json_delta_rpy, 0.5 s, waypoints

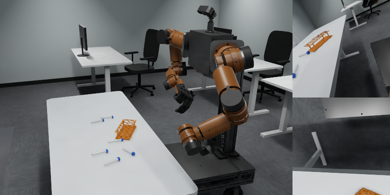R 244 35 105, 34 -10 -93, -67 -72 -16, 42, tips -95 -76 147, -97 -117 151, -75 -136 149, -37 -90 43, -19 -109 35. L 283 468 60, 36 -69 -63, -82 -56 14, 42, tips -95 77 146, -98 119 151, -74 136 148, -37 91 42, -19 109 35. Base. Head 0 60. Camera 1001 1746 886, -26 -90 -34, -96 28 0

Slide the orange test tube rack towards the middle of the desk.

{"right": {"position": {"x": -0.2, "y": 0.0, "z": 0.3}, "thumb": {"thumb_x": -0.2, "thumb_y": -0.4, "thumb_z": -0.4}, "index": {"index_x": -0.2, "index_y": -0.2, "index_z": 0.1}, "middle": {"middle_x": -0.4, "middle_y": -0.6, "middle_z": 0.1}, "ring": {"ring_x": 0.0, "ring_y": 0.0, "ring_z": 0.1}, "little": {"little_x": -0.2, "little_y": -0.1, "little_z": -0.4}}, "left": {"position": {"x": 0.2, "y": 0.0, "z": -0.3}, "grip": 0.27, "thumb": {"thumb_x": -0.5, "thumb_y": -0.3, "thumb_z": 0.3}, "index": {"index_x": 0.2, "index_y": -0.5, "index_z": -0.6}, "middle": {"middle_x": 0.0, "middle_y": 0.0, "middle_z": -0.1}, "ring": {"ring_x": -0.1, "ring_y": 0.1, "ring_z": -0.1}, "little": {"little_x": -0.3, "little_y": 0.2, "little_z": -0.7}}, "base": {"forward": 24.6, "left": -1.3, "turn_left": -0.2}}
